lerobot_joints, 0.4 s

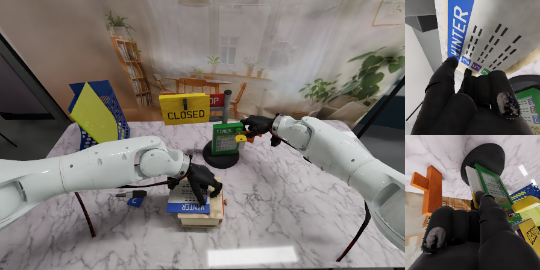R joints -36 -50 23 -57 -16 -24 7, 609 -189 154, -8 77 -63, -100 -10 0, 6, tips 26 -129 191, 22 -147 189, -3 -121 122, 12 -123 89, 27 -118 103. L joints 23 -53 4 -94 4 -12 -30, 337 -27 126, -66 -29 -70, 70 -58 -42, 31, tips -15 116 218, -20 155 201, -22 118 121, -8 119 114, 8 117 107. Camera 90 -12 704, 68 0 -73, 0 -100 0
{"right_j1.pos": -35.7, "right_j2.pos": -49.6, "right_j3.pos": 23.2, "right_j4.pos": -56.8, "right_j5.pos": -16.1, "right_j6.pos": -24.3, "right_j7.pos": 7.5, "right_grip.pos": 6, "right_thumb_x.pos": 25.6, "right_thumb_y.pos": -129.4, "right_thumb_z.pos": 190.6, "right_index_x.pos": 22.4, "right_index_y.pos": -146.9, "right_index_z.pos": 189.1, "right_middle_x.pos": -2.7, "right_middle_y.pos": -121.3, "right_middle_z.pos": 121.6, "right_ring_x.pos": 12.2, "right_ring_y.pos": -122.9, "right_ring_z.pos": 88.8, "right_little_x.pos": 27.4, "right_little_y.pos": -118.5, "right_little_z.pos": 103.0, "left_j1.pos": 23.3, "left_j2.pos": -53.5, "left_j3.pos": 4.2, "left_j4.pos": -94.1, "left_j5.pos": 4.4, "left_j6.pos": -12.2, "left_j7.pos": -30.0, "left_grip.pos": 33, "left_thumb_x.pos": -14.7, "left_thumb_y.pos": 116.0, "left_thumb_z.pos": 217.6, "left_index_x.pos": -20.3, "left_index_y.pos": 155.2, "left_index_z.pos": 200.6, "left_middle_x.pos": -22.1, "left_middle_y.pos": 118.2, "left_middle_z.pos": 120.7, "left_ring_x.pos": -7.9, "left_ring_y.pos": 118.6, "left_ring_z.pos": 113.9, "left_little_x.pos": 7.5, "left_little_y.pos": 116.6, "left_little_z.pos": 106.7}

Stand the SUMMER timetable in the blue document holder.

{"right_j1.pos": -35.1, "right_j2.pos": -49.0, "right_j3.pos": 23.4, "right_j4.pos": -53.0, "right_j5.pos": -16.1, "right_j6.pos": -28.4, "right_j7.pos": 6.9, "right_grip.pos": 0, "right_thumb_x.pos": 25.2, "right_thumb_y.pos": -129.1, "right_thumb_z.pos": 190.9, "right_index_x.pos": 22.3, "right_index_y.pos": -147.3, "right_index_z.pos": 189.4, "right_middle_x.pos": -2.7, "right_middle_y.pos": -121.3, "right_middle_z.pos": 121.6, "right_ring_x.pos": 12.2, "right_ring_y.pos": -122.9, "right_ring_z.pos": 88.8, "right_little_x.pos": 27.4, "right_little_y.pos": -118.5, "right_little_z.pos": 103.0, "left_j1.pos": 21.8, "left_j2.pos": -50.9, "left_j3.pos": 2.9, "left_j4.pos": -99.0, "left_j5.pos": 2.4, "left_j6.pos": -8.6, "left_j7.pos": -31.2, "left_grip.pos": 31, "left_thumb_x.pos": -14.7, "left_thumb_y.pos": 115.8, "left_thumb_z.pos": 217.7, "left_index_x.pos": -20.3, "left_index_y.pos": 155.3, "left_index_z.pos": 200.6, "left_middle_x.pos": -22.1, "left_middle_y.pos": 118.2, "left_middle_z.pos": 120.6, "left_ring_x.pos": -7.9, "left_ring_y.pos": 118.6, "left_ring_z.pos": 113.9, "left_little_x.pos": 7.6, "left_little_y.pos": 116.6, "left_little_z.pos": 106.7}
